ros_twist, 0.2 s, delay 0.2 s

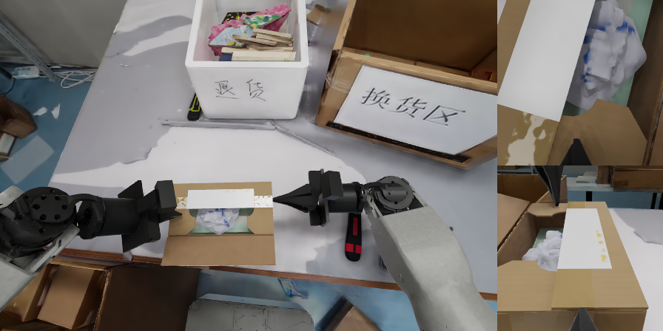R 462 -55 133, -9 99 -7, 100 9 0, 0. L 409 145 151, 21 -51 -83, -93 -37 -1, 0. Camera 337 -30 615, 37 8 -92, 10 -99 -5

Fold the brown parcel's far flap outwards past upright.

right_twist: {linear: {x: -0.002, y: 0.005, z: 0.032}, angular: {x: 0.00, y: 0.00, z: 0.00}}
right_gripper: {position: 0.000}
left_twist: {linear: {x: 0.000, y: 0.003, z: -0.003}, angular: {x: 0.00, y: 0.00, z: 0.00}}
left_gripper: {position: 0.000}
